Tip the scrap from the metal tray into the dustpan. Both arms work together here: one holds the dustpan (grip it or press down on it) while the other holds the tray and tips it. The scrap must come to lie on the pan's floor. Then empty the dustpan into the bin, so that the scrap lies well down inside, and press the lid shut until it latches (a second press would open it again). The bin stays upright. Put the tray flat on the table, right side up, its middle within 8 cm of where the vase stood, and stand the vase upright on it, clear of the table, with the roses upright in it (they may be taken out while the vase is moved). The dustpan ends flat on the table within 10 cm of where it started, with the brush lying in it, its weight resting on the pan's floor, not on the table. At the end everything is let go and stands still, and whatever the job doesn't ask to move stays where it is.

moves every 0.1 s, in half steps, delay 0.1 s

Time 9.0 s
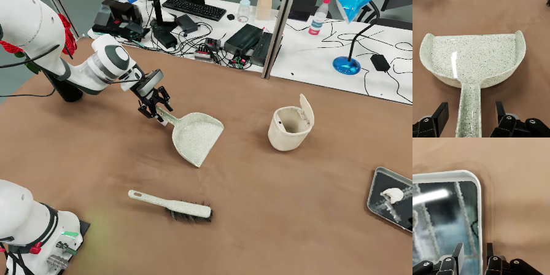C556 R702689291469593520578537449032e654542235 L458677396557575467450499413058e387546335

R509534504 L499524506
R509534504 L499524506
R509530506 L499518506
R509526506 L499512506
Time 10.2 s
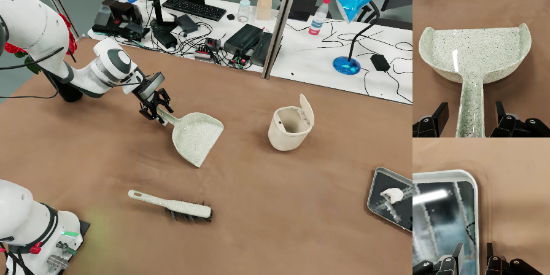C556 R702693292470593519578536449032e656543237 L458681397557576468451500413058e387548336

R507514503 L497502497
R504508501 L497502497
R504502501 L497502497
L497502497
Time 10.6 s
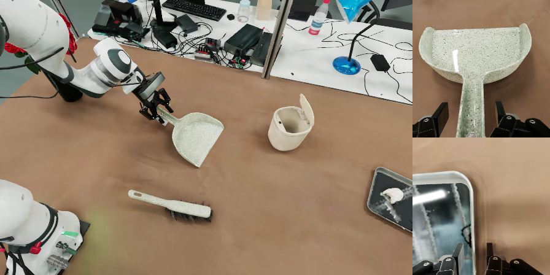C556 R703695292470593519579535449032e657544238 L458681397557576469451500413058e387548336

L497502497
L499502496
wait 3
R500498498500502500468 L500500498500500500460
R500498498500502500468 L500500498500500500460
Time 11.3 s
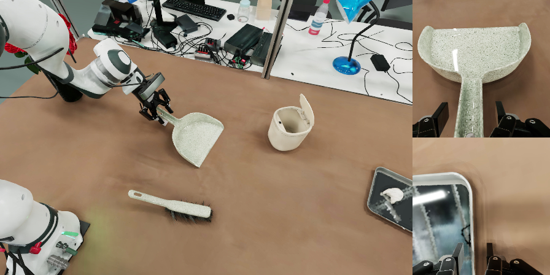C556 R703695292470593519578536449031e657544238 L458681397556576469451500413057e387548336

R498498498500500500470 L500498500500500500460
R498498498500500500486 L500498500500500500460
R498498498500500500495 L500498500500500500471
R498498498500500500495 L500498500500500500471
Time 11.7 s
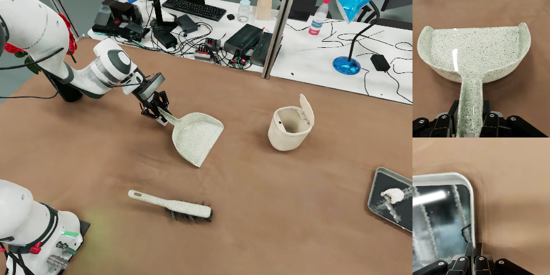C556 R703695292470593519578536449006e657544238 L458681397557576469451500413029e387548336

R498498498500500500495 L500498500500500500471
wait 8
R494476499 L502476500
R492454500 L502454500
R467428501 L511422496498502500490
R443404502 L518396490498504498490
R402392498 L529382482495504497490
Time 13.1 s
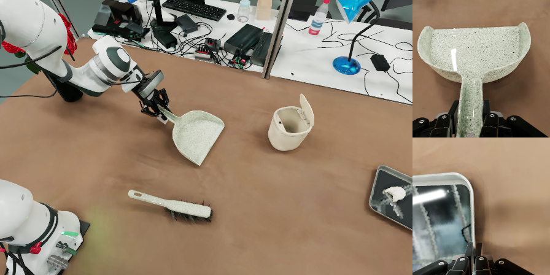C556 R703691293471593521579536450006e655543236 L459677397557576469451502413029e387546334

R371388497 L536378478493506497490
R350390495 L549392471491506498490
R341392491 L559408469491508498490
R342396488496502501495 L574432464491508498490
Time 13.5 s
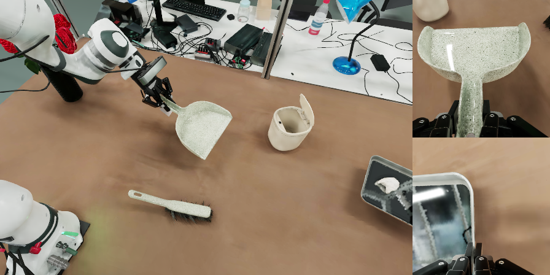C556 R687678296470593521579537450006e644535226 L465661395559573466448503415029e387541327

R348398487 L586450461491508496490
R352400486 L594460460491506496490
R354400486 L600464460491506496490
R354404486 L601468464491506494490
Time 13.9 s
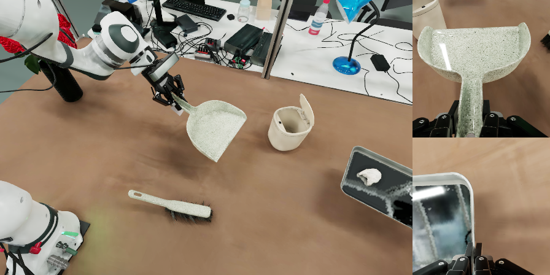C556 R664665298469593522578538450006e630529210 L478653388559571462444503417029e389540324

R354406486 L602470470491506494490
R353414482496504499495 L590478479491504496490
R353422480 L579484487491502496490
R350432477 L553490499491500498490
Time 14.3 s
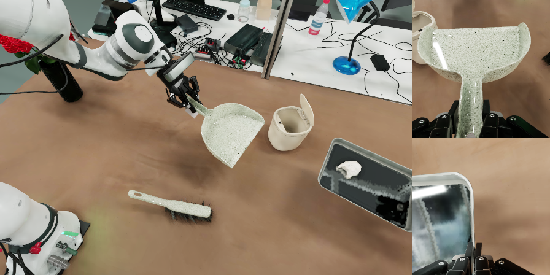C556 R642653299468593520578538450006e619529195 L492649381560569458440503420029e392541324

R346440475 L530496508494498499490
R340442477502506502495 L515498513494496501490
R340444477502506502495 L509498512494496501490
R340444477503506503495 L508498510494496501490
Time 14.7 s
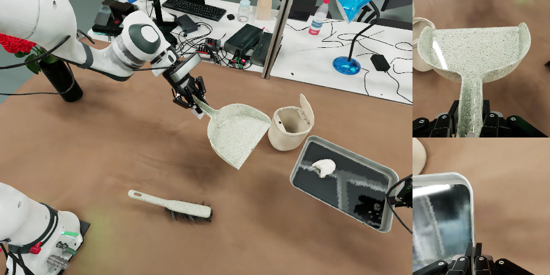C556 R619647297469593519579536450006e613532181 L496648380560568457440503420029e393542325

R340442477503506503494 L508498510494496501490
R342440478501506504495 L508498510494496501490
R342440480500506502494 L508498510494496501490
R352432488494508499494 L508498510
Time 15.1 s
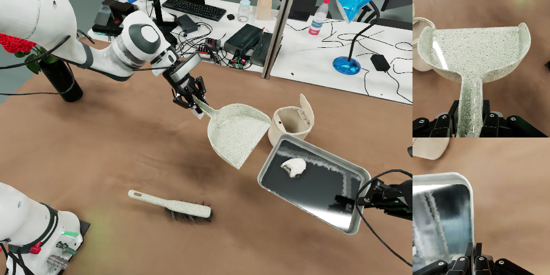C556 R595641294470593520579537450006e610536171 L496648380560568457440503420029e393542325

R359424499487510499494 L508498510
R374410514476512495494 L506498507
R389404528467514491494e476476570
R408406540461516488494e480464608
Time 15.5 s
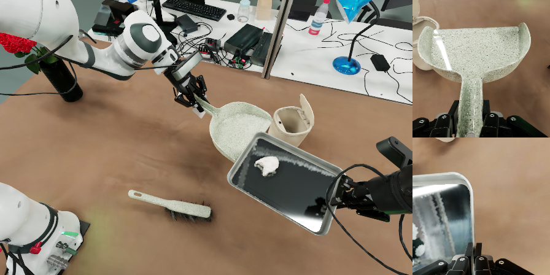C556 R574633292472595516578532446006e608538169 L497648382561567457442501419029e394543327

R419412552456518487494 L499498496
R430422558453518490494 L497496497
R435428559451520492494 L497498497
R441432560452520494494 L495498497
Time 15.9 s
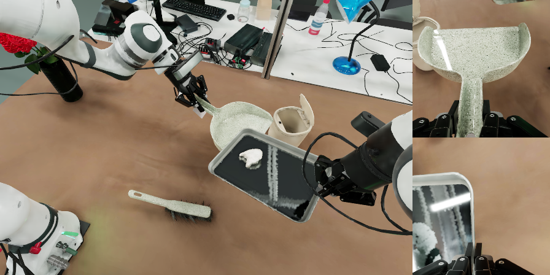C556 R562621295480598499575515436006e605534181 L498648382561567457442501419029e394543327

R447434558452520494494 L495498497
R455438557453520498494 L495498497
R461440557453522502494 L495498497
R472446559454522506494 L495498497
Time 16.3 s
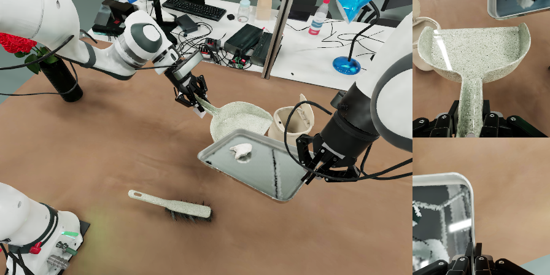C556 R553614300480596479569499428006e610530203 L498648382561567457442501419029e394543327

R480450559457522507494 L496500499
R486456558457522509494 L496500499
R492460557457522509494 L496500501
R497464556460524513494
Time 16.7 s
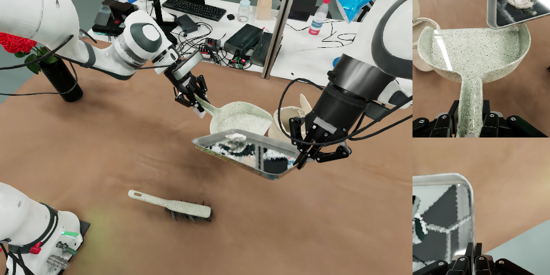C556 R548608306470588462563488423006e617532223 L497648382561566457441501419029e394543327

R501468553460524515494
R503468551459526519494
R504468546459526521494
R506470546459526521494
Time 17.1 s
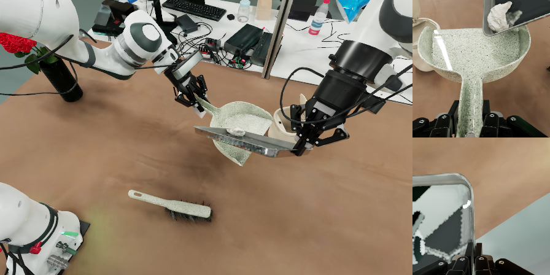C556 R548605312458577451556479420006e623536237 L497648382561566457441501419029e394543327

R510472545460526523494
R513474544460524523494
R518476545460524525494
R522478546460522525494
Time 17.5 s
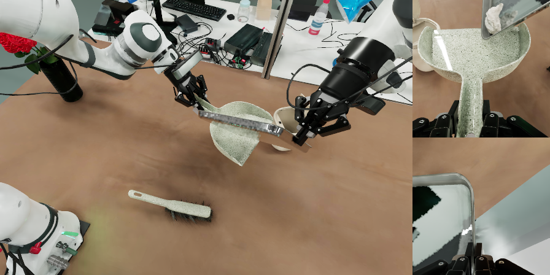C556 R549603317443561445549473418006e629541245 L497648382561566457441501419029e394543327

R524480546458522525494
R528482547458520525494
R531482549458518525494
R533482548458516525494
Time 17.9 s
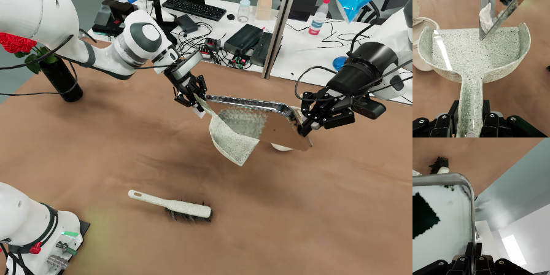C556 R552601323429543444545466417006e634545251 L497648382561567457441501419029e394543327

R533482548458516525495
R530484543462512522495
R526486537467510517494
R518488527476504511494
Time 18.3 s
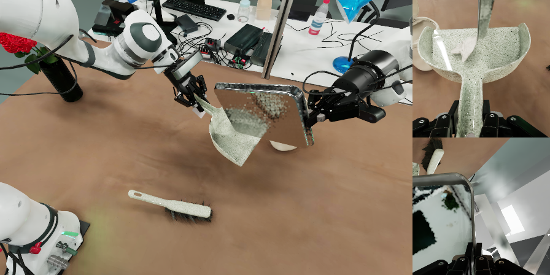C556 R556600329420524445543459420006e640551256 L497648382560567457441501419029e394543327

R512488516482500504495
R506486509488498501495
R503486505489498498495
R503488505489498498495
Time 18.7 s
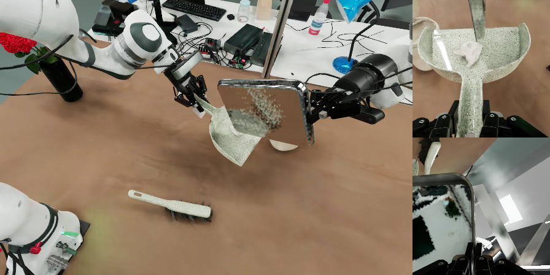C556 R558600331418518446543457421006e642554259 L497648382560567457441501419029e394543327

R503490503489498498495
R503490503489498498495
R503490503489498498495
R503490503489498498495
R503490503489498498495
R503490503489498498495
R501494506492498500495
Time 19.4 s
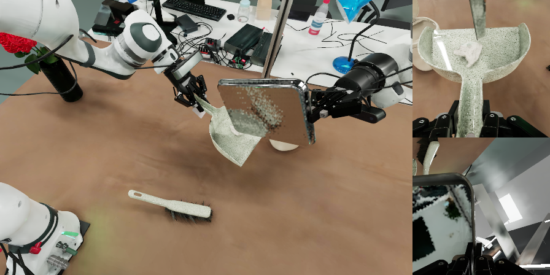C556 R558599331418517445543455422006e642554259 L497648382560567457441501419029e394543327

R501498506
R499502504
R499504504
hold
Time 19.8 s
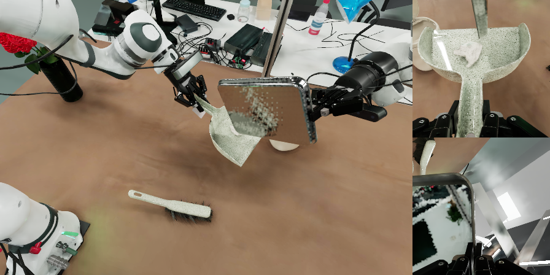C556 R558598331418516444544453423006e642555260 L497648382560567457441501419029e394543327

hold
hold
hold
R499492474510496490495
R497482446521490481495
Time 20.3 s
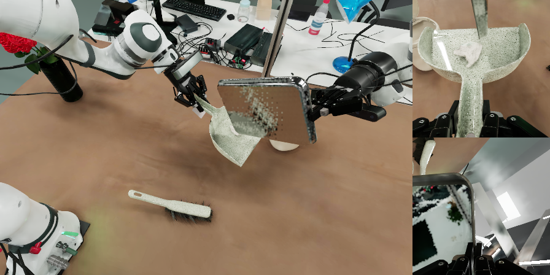C556 R558599331419515444544453423006e642554259 L497648382560567457441501419029e394543327

R495474411535484470495
R497474382547478459495
R502490367556474453495
R510508363561472450495
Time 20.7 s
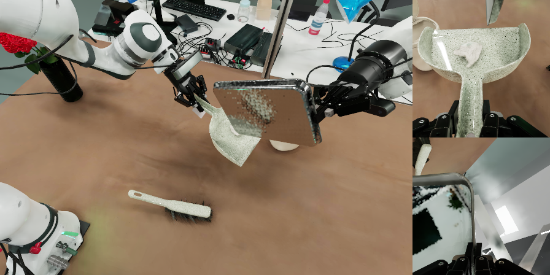C556 R556592323425528440547458422006e638548253 L497648382560567457441501419029e394543327

R522530371561472450495
R532544381559472453495
R538554390558470455495 L517488523507500496490
R544560399558470455495 L534478546513500493490
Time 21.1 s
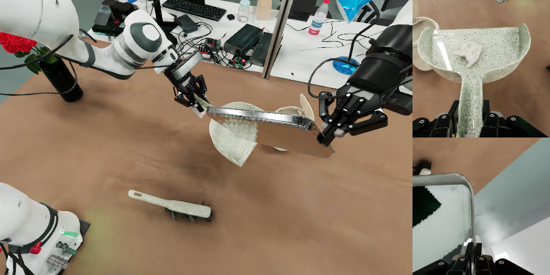C556 R555589306443557441551469420006e627535234 L497648382560567457441501419029e394543327

R558570416561472459495 L557464576521498492490
R572580434565474462495 L574460597526498488490
R600598460569478471495 L586460608530496488490
R625612480573480478495 L593464613530496488490
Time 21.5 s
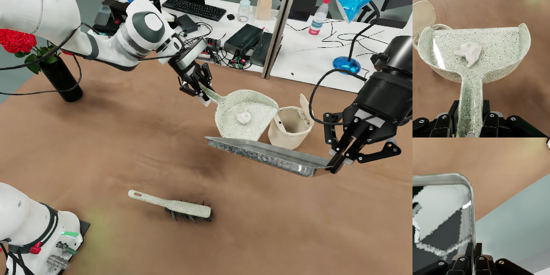C556 R557594294460578452559482422006e615530214 L503641392564568463442511420029e395544329

R651622497574482484495 L598466614530496488490
R666628504575482486495 L600464614530496488490
R669626505575482488495 L596466606530496488490
R664624502574480491495 L591468599532496487490
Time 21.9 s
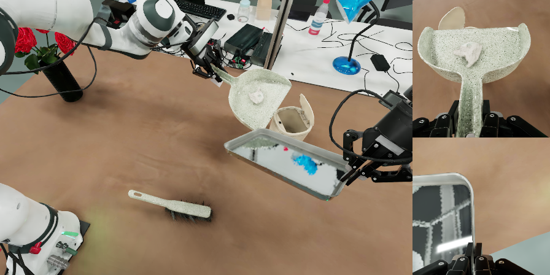C556 R573609296466591477566506425006e606531194 L515633407568568474444526421029e398549334

R653616500572482493495 L575478574534494487490
R645610498570482493495 L559488549534492487490
R627592493562484493495 L539498518537492484490
R612578490553486491495 L525502495537492484490
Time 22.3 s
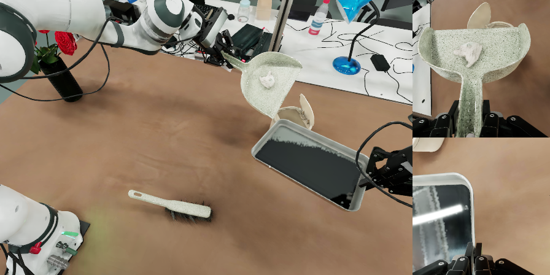C556 R592625300466594505572530437006e602535181 L524628419573567487449541425029e402553337

R579550485537490490495 L512506479537490484490
R552526485523494491495 L495508468536488484490
R532510485514496491495 L483504467532490489490
R524502489512496491495 L475502469527490492490
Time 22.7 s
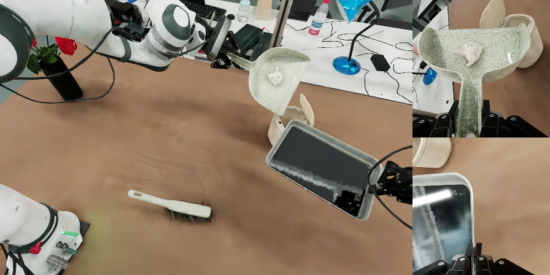C556 R601632300466592518574538444006e601537176 L529629419580560502457559431029e402552336

R524502489512496491495 L473502477518494498490
R524504489511496494495 L474504483513494501490
R526504488511496494495 L481494477512490508490
R526506488510498492495 L487484468513486514490
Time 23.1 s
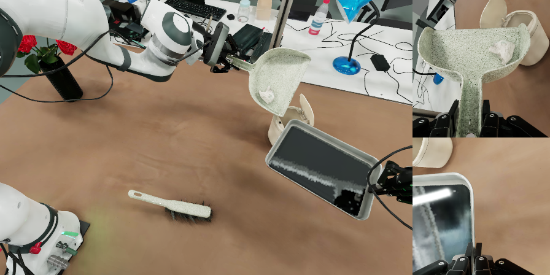C556 R601632300466592518574538445006e601537175 L529628417581558508460565435029e401550333

R526506488510498492495 L496472452515480521490
R526506488510498492495 L499464439516476527490
R526506486510498492495 L496464444518476527490
R526506486510498492495 L488466453517480523490
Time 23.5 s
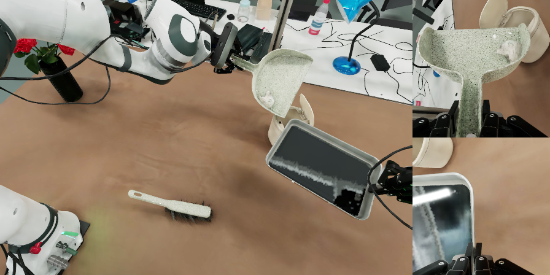C556 R601632300466592518574538445006e601537175 L531625412575564516460565435029e404546327

R526506486510498492495 L480470463514482519490
R526506486510498492495 L476476474514482517490
R526506486510498492495 L479476478514482516490
R522504487509498494495 L484474475513484514490
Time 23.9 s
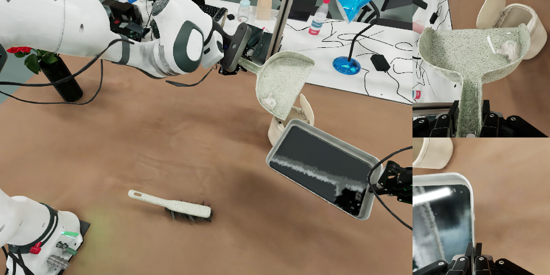C556 R602632300467592519575538445006e601537175 L533621406567570525458564435029e407543317

R516502488507498494495 L490472471513486514490
R509498494 L491468469513486512490
R504496499 L498462464512482518490
L503458456511480522490
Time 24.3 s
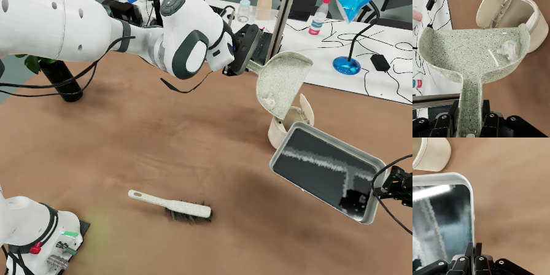C556 R604633298469593522576538447006e600539172 L534618403558574534457564436029e409541311

L512450452509478525490
L525442454509476525490
L534442458509478525490
L542444465510478527490
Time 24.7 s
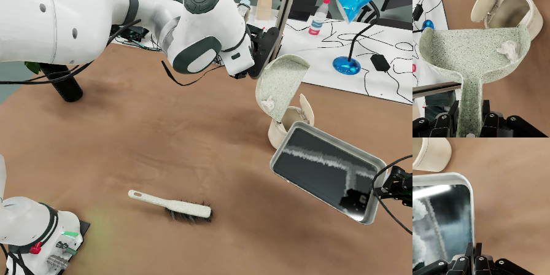C556 R604633298469592522576538447006e600539171 L535614395542580543456559433029e412540304

L552450475510482529490
L564458484511484530490
L576464492511488530490
L585468498511490530490
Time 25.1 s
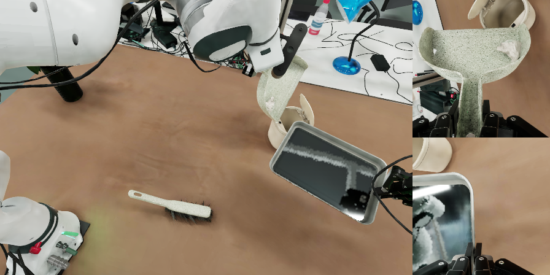C556 R604633298469592522576538447006e600539171 L539607389524585547454553428029e418544302

L584472501510492527490
L580476499511496524490
Re491502504 L567484498509502514490
Re491502504 L553488497506506507490
